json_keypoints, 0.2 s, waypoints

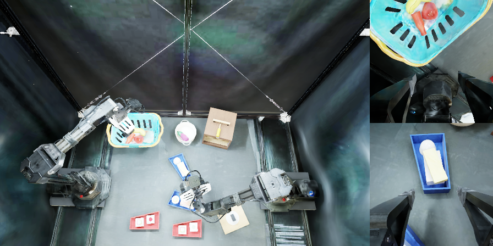R 37 -27 62, 74 33 -59, 39 -92 -2, 61. L 210 284 254, -2 2 -100, -66 -75 0, 62. Camera -222 7 1252, 43 -1 -90, 1 -100 2
{"right": {"points": [-52.4, -66.0, 132.4, 20.6, 10.6, 62.8, 52.5, -64.1, 61.4]}, "left": {"points": [211.9, 282.3, 373.7, 182.7, 253.5, 253.8, 236.3, 315.2, 253.8]}}

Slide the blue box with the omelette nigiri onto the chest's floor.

{"right": {"points": [-52.8, -67.7, 113.0, 20.2, 8.2, 42.3, 52.5, -67.0, 42.4]}, "left": {"points": [211.9, 282.3, 373.6, 182.7, 253.6, 253.7, 236.2, 315.3, 253.7]}}
